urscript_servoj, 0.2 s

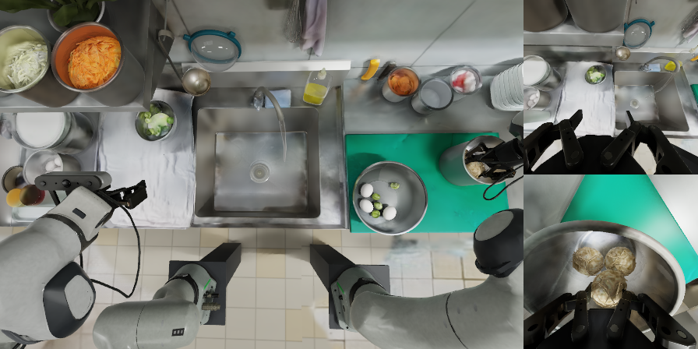R joints -27 33 -17 -98 11 110 -4, 432 -692 111, -23 24 -94, -72 -70 0, 56. L joints 4 -65 7 -162 2 126 7, 350 367 410, 50 -1 -87, 0 -100 1, 88. Camera 299 0 1018, 12 5 -99, 1 -100 -5
servoj([-0.4770, 0.5833, -0.3024, -1.7138, 0.1882, 1.9160, -0.0615]) # right
rq_move(93) # right
servoj([0.0648, -1.1345, 0.1205, -2.8264, 0.0383, 2.1930, 0.1266]) # left
rq_move(0) # left

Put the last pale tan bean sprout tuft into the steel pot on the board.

servoj([-0.4699, 0.5665, -0.3020, -1.7464, 0.1899, 1.9495, -0.0678]) # right
rq_move(94) # right
